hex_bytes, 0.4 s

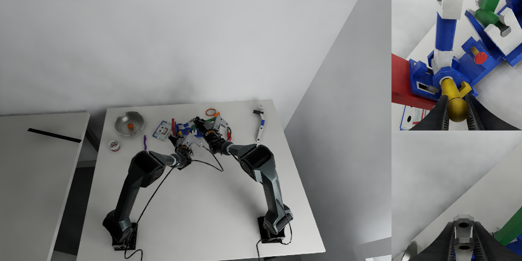R 8 910 687, -41 30 86, 61 79 1, 20. L -87 986 633, -9 47 88, 72 64 -27, 19. Camera 1029, 0 82 57, 100 1 0

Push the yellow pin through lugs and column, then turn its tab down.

800800800800800800FFF7FC80880E815807827FFF
